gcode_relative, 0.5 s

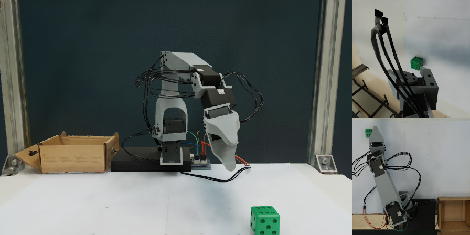R 164 67 75, 53 22 -82, -84 4 -54, 45. Camera 506 10 167, -99 0 -14, 0 100 0

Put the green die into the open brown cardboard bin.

G91 G1 X10.2 Y14.8 Z-10.8 A-4.0 B12.5 C-0.9 S43.7
